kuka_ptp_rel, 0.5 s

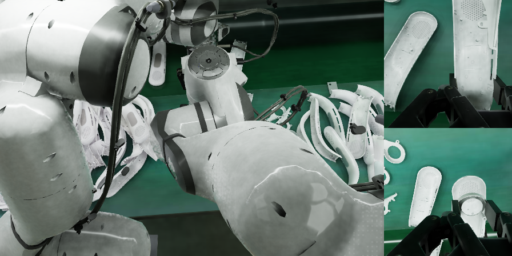R joints -15 -29 59 -161 32 151 16, 339 -4 162, 22 -2 -97, 3 100 -1, 40. L joints -6 20 -16 -120 -3 123 -28, 455 11 103, -31 -2 -95, -12 99 2, 48. Camera -96 11 939, 47 3 -88, 2 -100 -2

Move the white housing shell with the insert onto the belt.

R: PTP_REL {A1 -0.05, A2 -0.10, A3 0.06, A4 0.00, A5 0.22, A6 -0.10, A7 -0.15}
R: GRIP(0.0)
L: PTP_REL {A1 0.18, A2 0.54, A3 -0.23, A4 0.44, A5 0.21, A6 -0.03, A7 -0.06}
L: GRIP(7.8)
